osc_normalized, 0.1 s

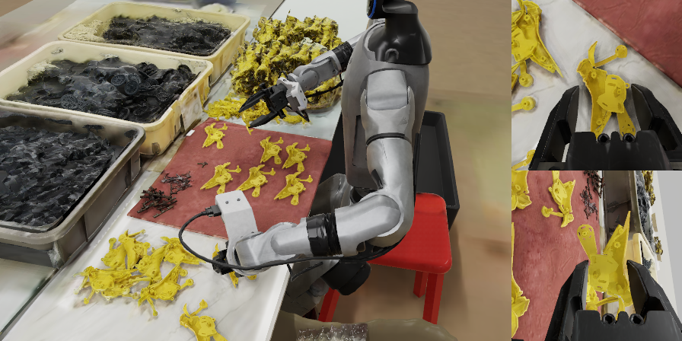R 281 -103 93, 67 67 -32, 49 -7 87, 38. L 226 256 13, 39 -52 -76, -80 -60 0, 54. Camera 51 863 687, 17 -78 -60, -98 -21 0

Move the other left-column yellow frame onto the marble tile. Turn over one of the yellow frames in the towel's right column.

[-0.001, 0.000, 0.021, 0.026, -0.064, 0.000, 1.00, -0.002, -0.012, 0.041, -0.031, 0.042, -0.006, -0.33]
